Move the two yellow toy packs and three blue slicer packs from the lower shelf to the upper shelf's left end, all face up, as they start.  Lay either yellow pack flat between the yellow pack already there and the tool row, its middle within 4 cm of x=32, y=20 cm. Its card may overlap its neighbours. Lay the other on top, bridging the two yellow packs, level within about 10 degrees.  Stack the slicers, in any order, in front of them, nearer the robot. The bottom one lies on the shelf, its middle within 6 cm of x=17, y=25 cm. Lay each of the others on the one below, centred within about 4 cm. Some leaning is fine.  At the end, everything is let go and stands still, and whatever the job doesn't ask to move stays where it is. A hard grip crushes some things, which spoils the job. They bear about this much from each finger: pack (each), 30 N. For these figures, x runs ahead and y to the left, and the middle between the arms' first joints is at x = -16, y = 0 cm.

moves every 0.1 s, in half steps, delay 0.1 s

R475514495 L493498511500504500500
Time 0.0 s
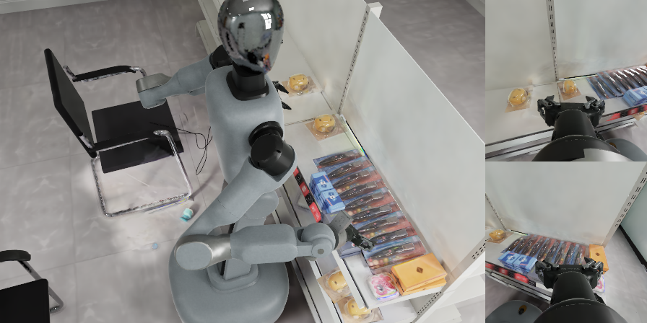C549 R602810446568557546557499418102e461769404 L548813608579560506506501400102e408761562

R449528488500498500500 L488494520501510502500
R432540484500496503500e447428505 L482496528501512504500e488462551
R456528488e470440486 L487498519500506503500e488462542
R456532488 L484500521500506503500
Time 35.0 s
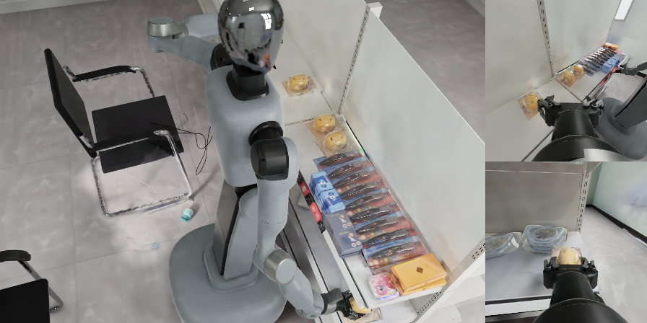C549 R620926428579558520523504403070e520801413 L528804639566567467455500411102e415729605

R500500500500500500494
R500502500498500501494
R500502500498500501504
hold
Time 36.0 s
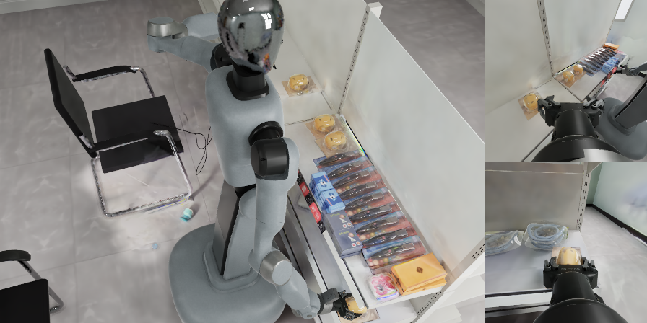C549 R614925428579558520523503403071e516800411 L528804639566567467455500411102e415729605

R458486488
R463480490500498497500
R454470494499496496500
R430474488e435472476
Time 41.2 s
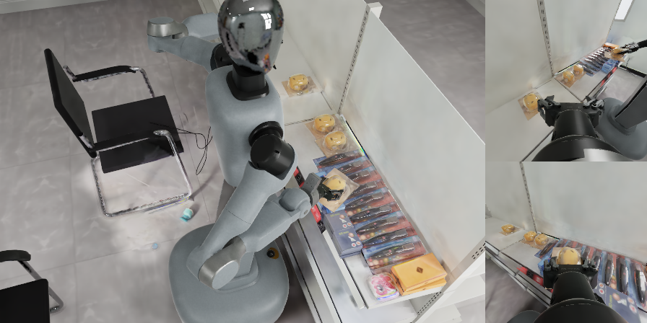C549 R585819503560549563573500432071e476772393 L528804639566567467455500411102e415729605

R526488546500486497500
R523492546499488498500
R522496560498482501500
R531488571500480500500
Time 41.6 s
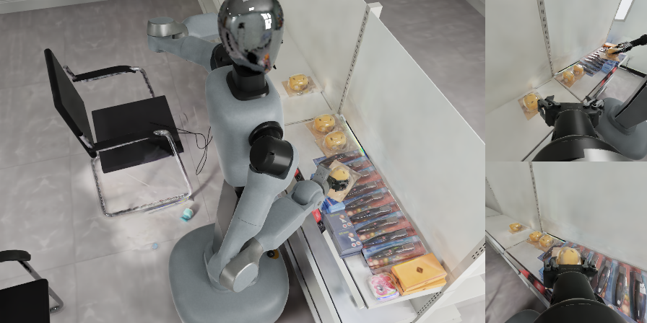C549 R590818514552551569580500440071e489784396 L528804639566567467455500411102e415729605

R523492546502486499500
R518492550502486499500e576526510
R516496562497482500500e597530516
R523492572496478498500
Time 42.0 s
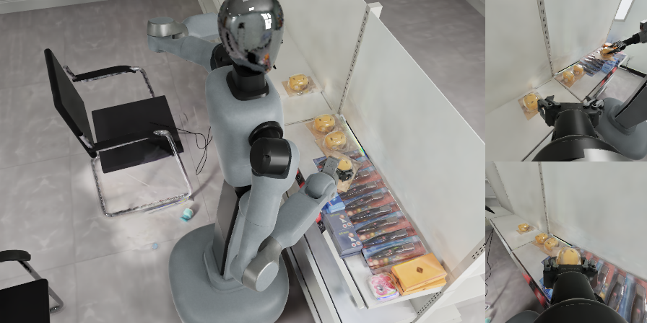C549 R593818526543551575587501450071e506792399 L528804639566567467455500411102e415729605

R516494547499486498500
R518498543497486497500e612486490
R510500562497480500500
R520496567495478497500
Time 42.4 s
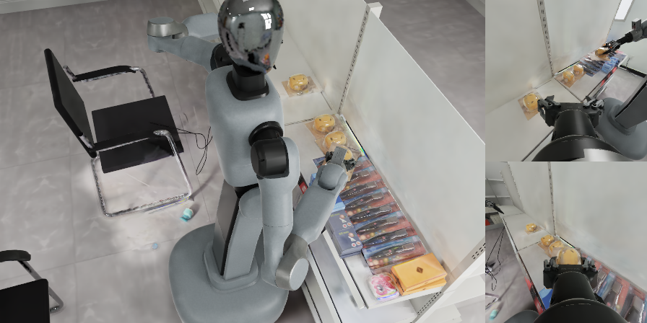C549 R595817538532552579592501462071e528793400 L528804639566567467455500411102e415729605

R513498544496486498500e599478509
R513500544497486497500
R509500560497480500500
R512496573497478500500e602480550
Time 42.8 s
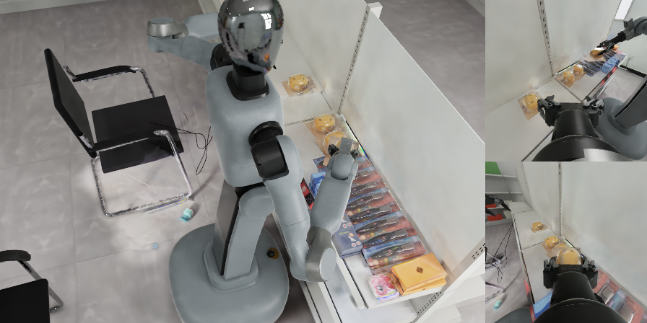C549 R597817549522554581596501474071e549790404 L528804639566567467455500411102e415729605

R513496547497486497500
R510498549499486498500
R506500563497480500500
R512496573497478500500e585468562
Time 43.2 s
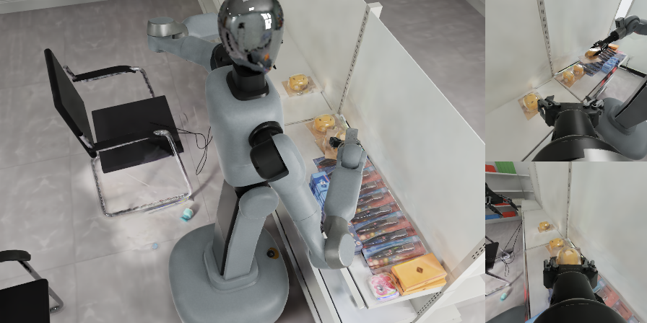C549 R598817561511556582599501487071e564787413 L528804639566567467455500411102e415729605

R513498547499488498500e568464534
R512502545497488497500
R502504561497482500500
R506498576499478498500
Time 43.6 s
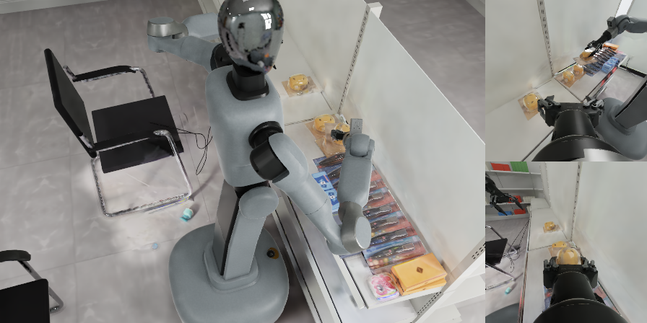C549 R598817572500557582600501499071e576782423 L528804639566567467455500411102e415729605

R509500548499488498500e547466547
R507504546499490498500e542466543
R498508557499484498500
R497504565500482497500
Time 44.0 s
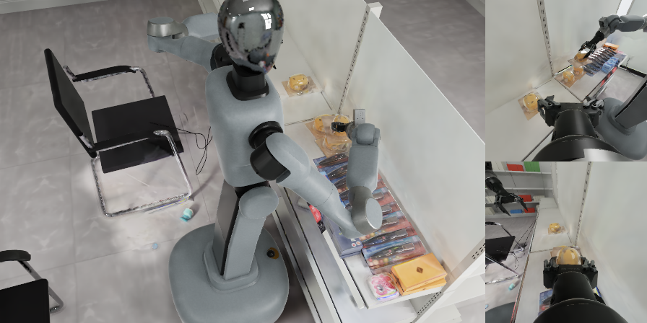C549 R598817584491557581599501511071e585776434 L528804639566567467455500411102e415729605

R501504548500488497500
R504514533499492498500
R501520526500494500500e519476529
R501520523500496500500e518476524
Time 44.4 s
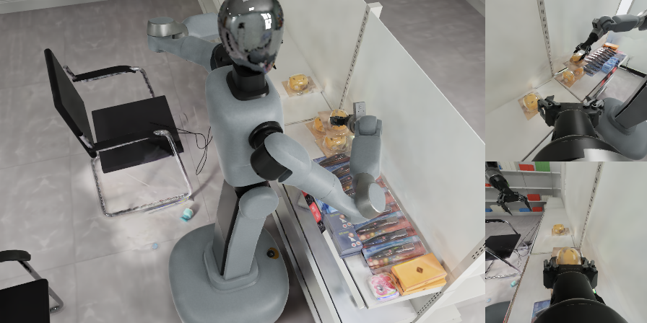C549 R597819594484557580598501519071e589774445 L528804639566567467455500411102e415729605

R504518515499496498500
R502512514
R502508512499496498500
R501506510
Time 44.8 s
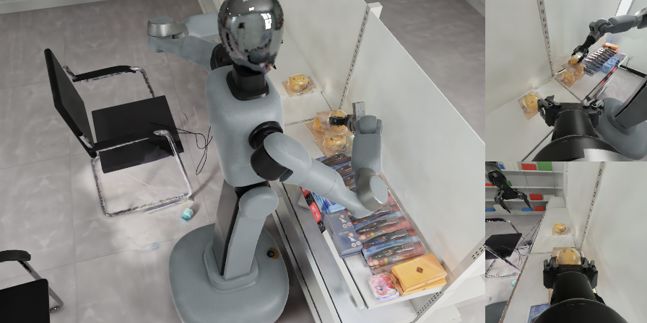C549 R596823597481558580598501522071e591771449 L528804639566567467455500411102e415729605

R503504510
R501506510502498499500e511484509
R501506510e512480511
R504506505
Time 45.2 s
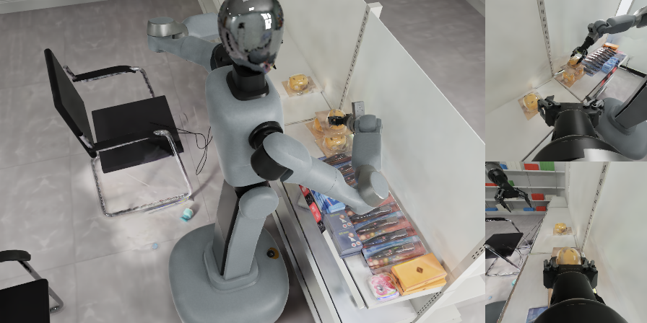C549 R596824599480557579597501524071e592770452 L528804639566567467455500411102e415729605

R503502503
hold
R501496502
R501496502
R501496502
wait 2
R500504500
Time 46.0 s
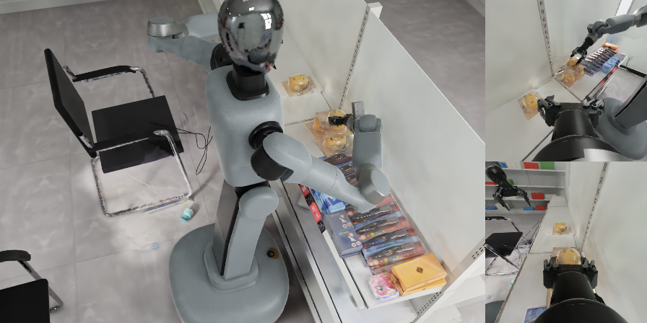C549 R596825599480558579597500524071e592768452 L528804639566567467455500411102e415729605

R500510500
R502514499
R502516499
R499516498
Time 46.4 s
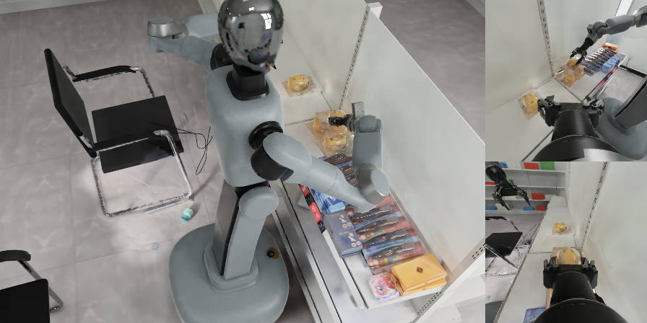C549 R597826600481557580597500524071e592769453 L528804639566567467455500411102e415729605

R497516500
R497516500e504494505
R499516498e504492505
R502514499
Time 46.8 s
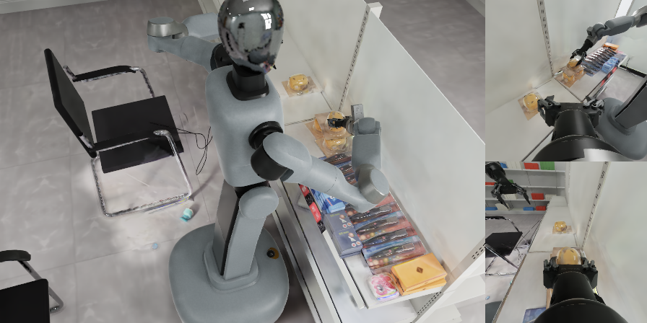C549 R596828600480557580597500524071e592769453 L528804639566567467455500411102e415729605

R504516499
R500500500
R500500500500500500500
hold
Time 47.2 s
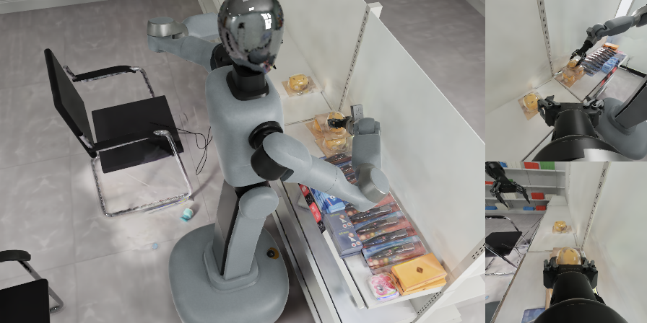C549 R596829600480557580597500524071e593768454 L528804639566567467455500411102e415729605

R502504499
R502504499
R500504497500500500518
R500504497500500500518
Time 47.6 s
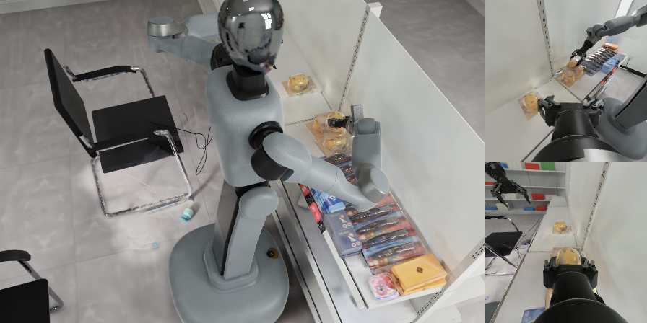C549 R596828600480557580597500524072e593768454 L528804639566567467455500411102e415729605

R500502500500500500514
R500500500
hold
hold
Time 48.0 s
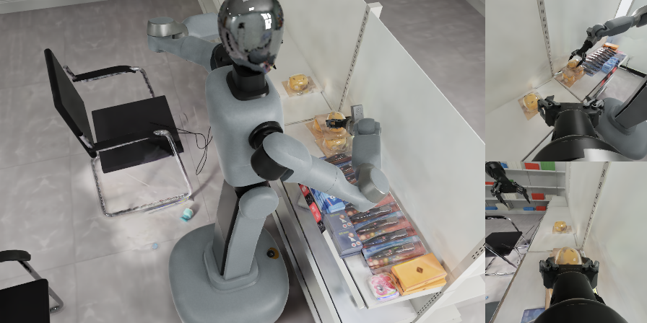C549 R596829600480557580597500524088e593768452 L528804639566567467455500411102e415729605

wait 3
R509468467
R516436435
R519436426501508502500
R509450435503512503500
R496464436504512505500
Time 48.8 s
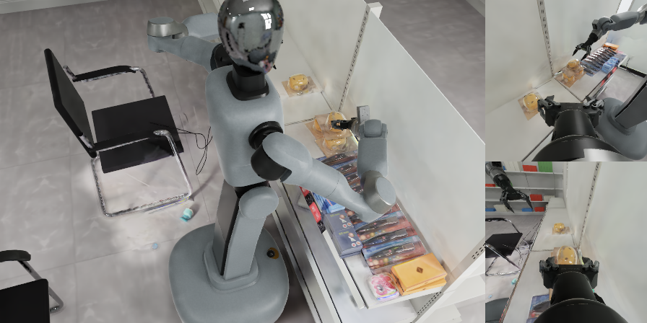C549 R599819588483557581598500521088e594765440 L528804639566567467455500411102e415729605

R498480463503508503500
R494492458505514506500
R491496442506526510500
R491504445502520509500
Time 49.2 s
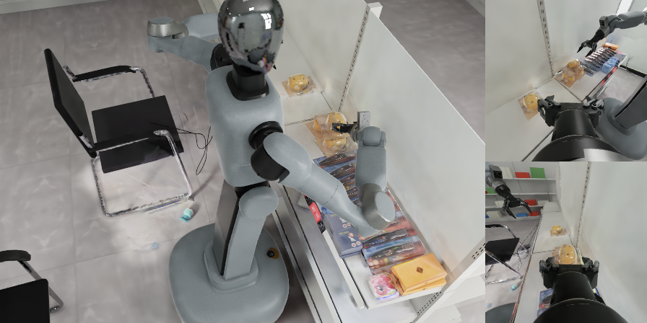C549 R599816578490554584599503510088e590767428 L528804639566567467455500411102e415729605

R485500450505520509500e470506436
R491496440508530509500e457506424
R487506451504518507500
R481502453505518509500
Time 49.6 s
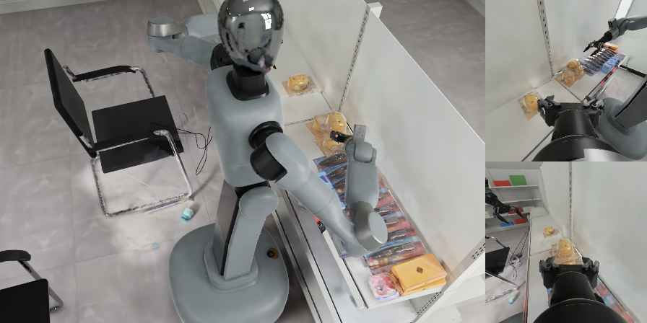C549 R598817567502551586599510492088e582770413 L528804639566567467455500411102e415729605

R492498441508528509500
R486506452505518509500
R486502455505520509500
R495498441506530510500
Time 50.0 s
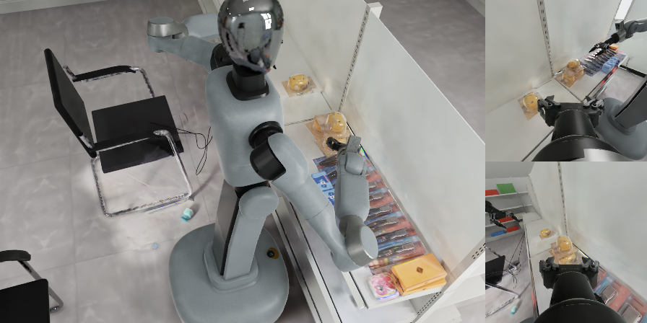C549 R597817557513547587596516478088e574771402 L528804639566567467455500411102e415729605

R484506453502518509500
R486504455504518507500
R494500440508528509500
R486508452503520510500
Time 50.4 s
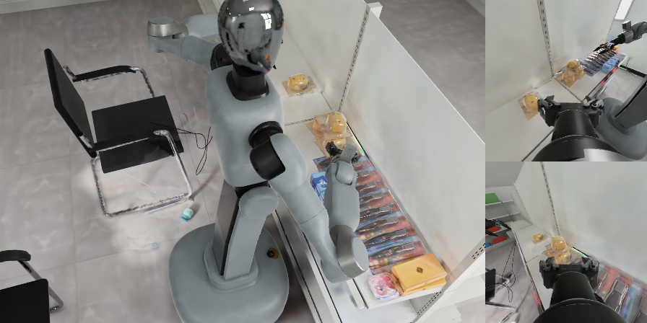C549 R596817546526545586590522462088e565770393 L528804639566567467455500411102e415729605

R486504455505520509500
R490500441508526509500
R483510449503518510500
R482506450505518509500
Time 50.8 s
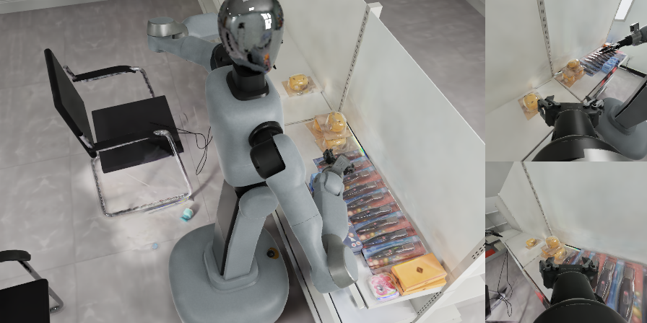C549 R594818536536544582581529449088e557767385 L528804639566567467455500411102e415729605

R486502439509526511500e449480461
R479510444506520510500e455482468
R478506446506518510500
R479504437509522511500
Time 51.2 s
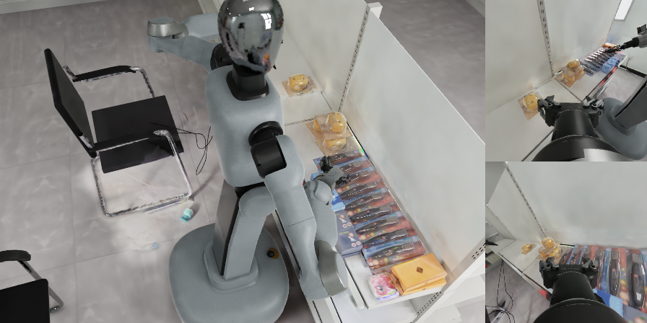C549 R591818525546542579570537439088e549763378 L528804639566567467455500411102e415729605

R477508441508520509500
R471512441506518510500
R467510436509520511500
R466512435510520512500
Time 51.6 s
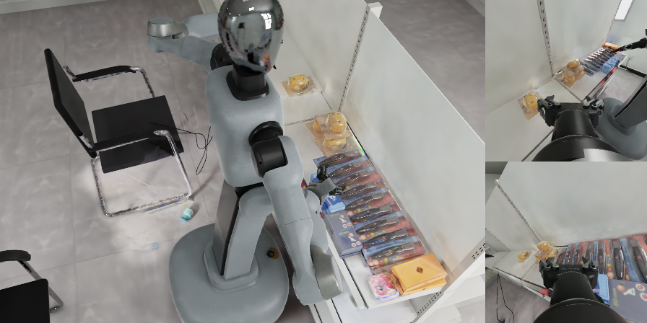C549 R587818512555539574558546433088e543755372 L528804639566567467455500411102e415729605

R462514436510516512500
R460512434512516511500
R459514432510516512500e475462482
R473514458504510507500e477478488
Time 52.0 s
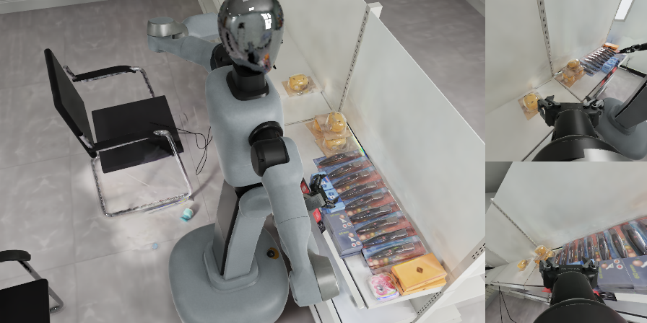C549 R581819499562536570545556431088e540747368 L528804639566567467455500411102e415729605

R477512457505510506500
R472506445512514508500
R461516431510516512500
R473514455505510506500
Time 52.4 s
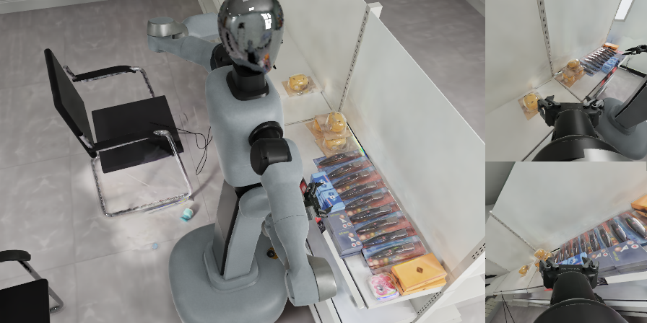C549 R575820490566534567536564432088e535742366 L528804639566567467455500411102e415729605

R477518451506514508500e410488486
R471520441512518511500
R465528427510520512500
R471542431509522514500
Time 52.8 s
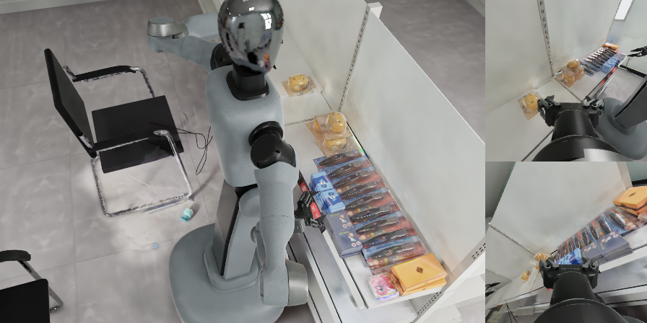C549 R570822480570533563526571434088e518739364 L528804639566567467455500411102e415729605

R474550438512522514500e411502509
R479546447510518512500e418504514
R484558456507518512500
R490566464507518512500
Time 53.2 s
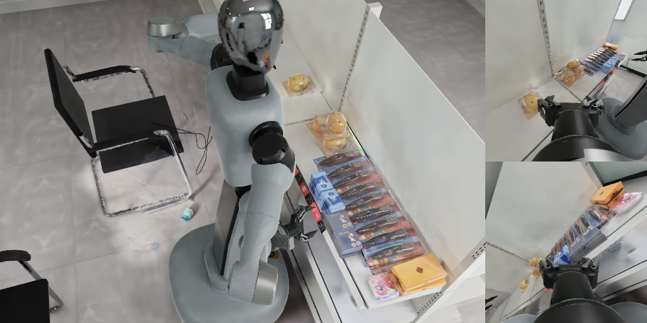C549 R565830469575534556510578438088e500739366 L528804639566567467455500411102e415729605

R491572468509518514500e410536536
R496574477509516514500e402540548
R502576477507518512500
R507576484506516510500
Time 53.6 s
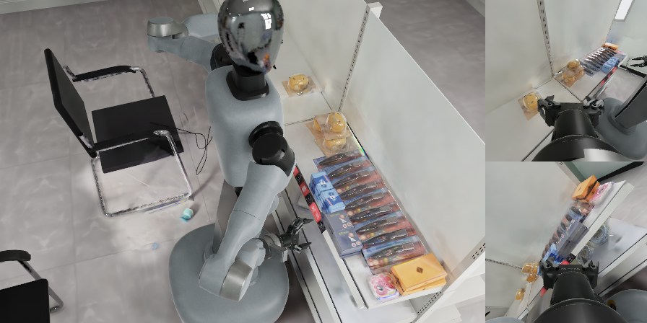C549 R563844464578538550496582443088e484746373 L528804639566567467455500411102e415729605

R505548493504508507500e453532537
R502548496504508507500e449532542
R507562489505514509500
R507576489506514510500
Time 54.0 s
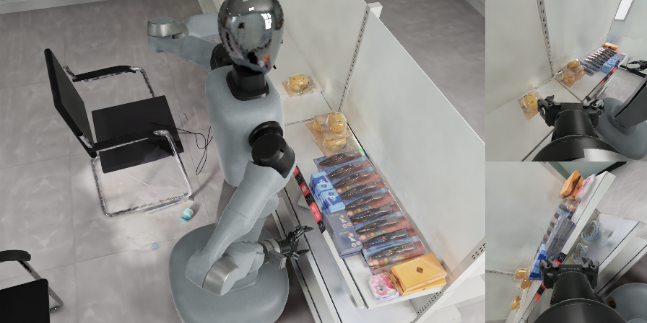C549 R564856463579542545486584447088e476754380 L528804639566567467455500411102e415729605

R505548496504508507500
R503550497504508507500e484532531
R504564499506510510500e481544542
R508576494506514510500
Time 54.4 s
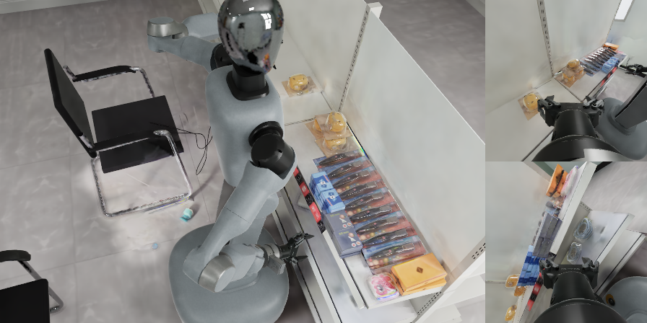C549 R564868462579545542478584451088e473761386 L528804639566567467455500411102e415729605

R509546495504510505500
R511546504504508507500
R512562511506510510500
R516572513509512511500
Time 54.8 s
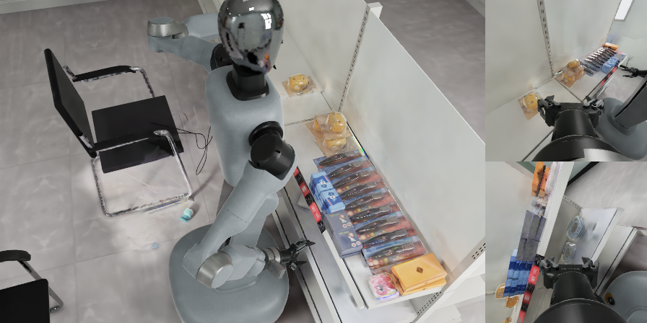C549 R566879462579548538469584456088e472769393 L528804639566567467455500411102e415729605

R509548508505508506500
R516542516505508506500
R523554528506510508500
R531562534508510509500
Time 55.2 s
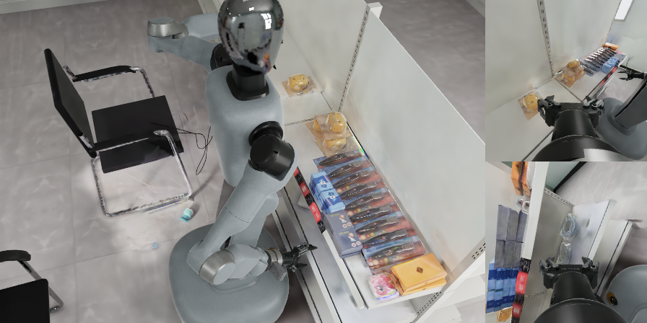C549 R569890464579551534462584462088e473777400 L528804639566567467455500411102e415729605

R518540521505506506500
R522532526504506505500e511532535
R529542538505508506500
R542544551508508506500
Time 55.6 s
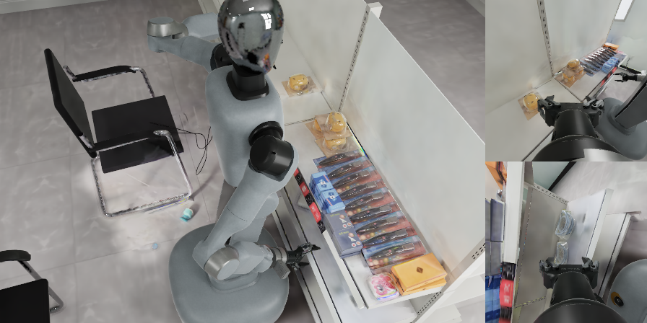C549 R573898470578553532456584467088e476785408 L528804639566567467455500411102e415729605

R526528531504504505500
R525524533504504505500
R532532544505506506500
R544530559508506504500
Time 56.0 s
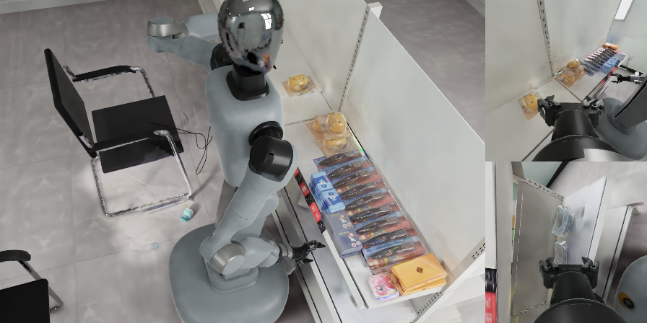C549 R580905477578555531452583472088e480792415 L528804639566567467455500411102e415729605

R528520537504504502500e540526516
R527524535503504503500e543524514
R534530547504502505500
R542528553507504505500
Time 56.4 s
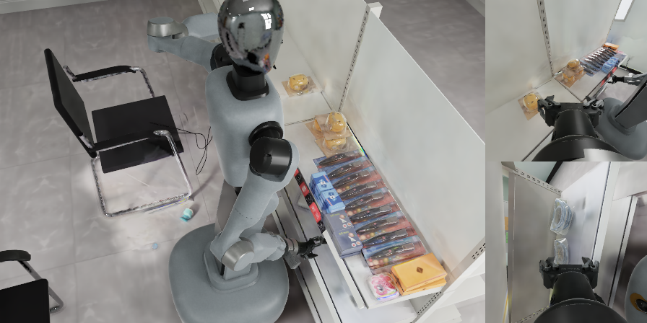C549 R586910485577556530449583476088e487798421 L528804639566567467455500411102e415729605

R528518537505504503500
R519518529
R519520529503502503500e538516515
R522516529504504502500e543516511
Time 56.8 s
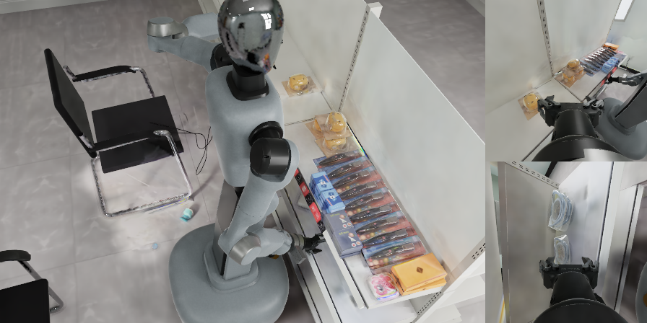C549 R592914492577557529447582480088e493802428 L528804639566567467455500411102e415729605

R519510526
R513512518
R511508517501502502500
R510506515
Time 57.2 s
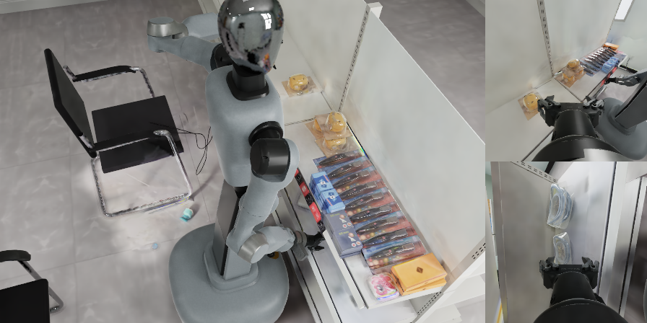C549 R595916496577557529446582482088e499804430 L528804639566567467455500411102e415729605

R509506514e527506495
R508508509501500502500e532504491
R510504512
R509504511501500502500
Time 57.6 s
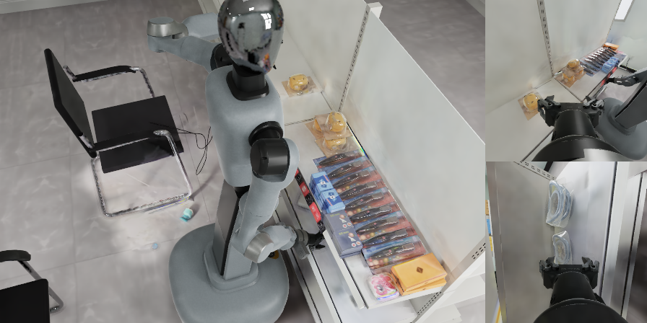C549 R596917498577557529445582483088e503805431 L528804639566567467455500411102e415729605

R505504509
R502502506
hold
hold
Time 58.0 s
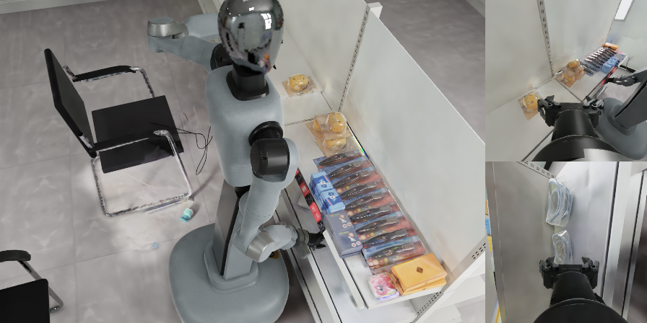C549 R597918499577557529445582483088e504806431 L528804639566567467455500411102e415729605

hold
R503504503500500500494
R505510503500500500494
R505512506502502499487
R507510505502502499487
R503508503501500502487e523502496
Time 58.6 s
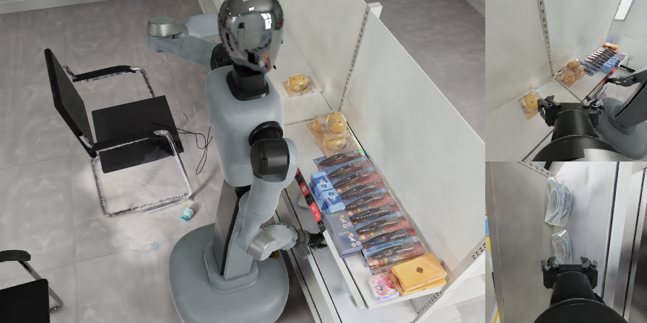C549 R598920500577557529445582484078e506806433 L528804639566567467455500411102e415729605

R506508500500500500487e526502491
R508508504499498498487
R505510503500500500487
R504510505500500500487
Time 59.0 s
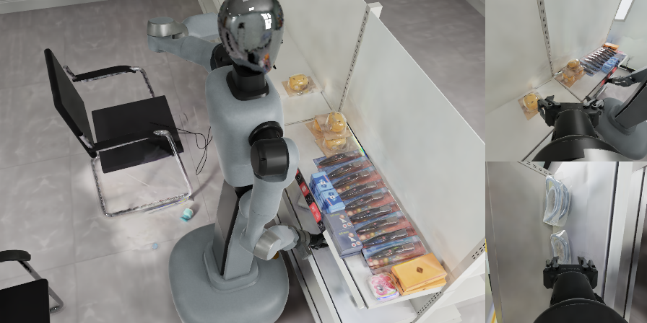C549 R599921500577557529445582484060e509807433 L528804639566567467455500411102e415729605

R503508503500500500487
R505508503500500500487
R505508503500502500488e524502504
R507510505500502500492e528502505
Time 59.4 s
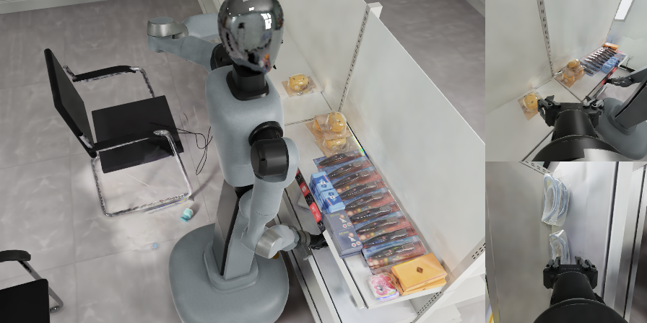C549 R600923500577557528444582485043e511807435 L528804639566567467455500411102e415729605

R506510508
R504508502
R501508504
R503510503
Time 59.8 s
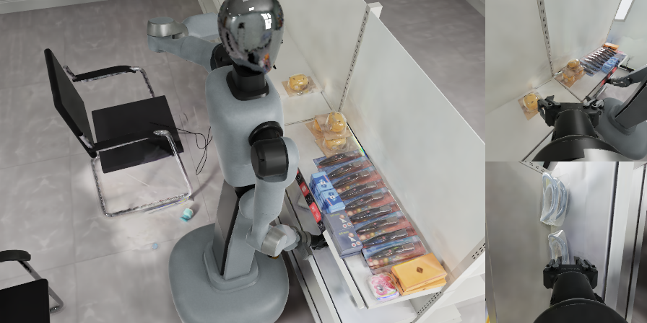C549 R601925501577557528445582485037e514808437 L528804639566567467455500411102e415729605

R503512503
R501508502
R501510502e521502506
R503510500e523502509
